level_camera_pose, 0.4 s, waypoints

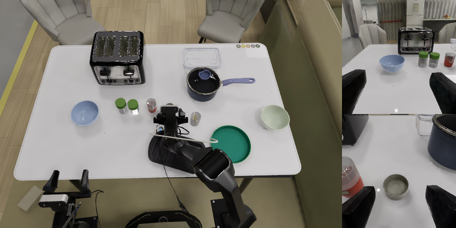R 7 912 479, 0 48 88, 100 -1 1, 66. L -352 790 162, -4 7 100, 100 5 4, 82. Camera 975, 1 89 45, 100 -1 0
R502728370500548588600499501066 L412698290496507600600505504082

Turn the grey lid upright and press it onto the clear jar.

R500727370497547588600499504066
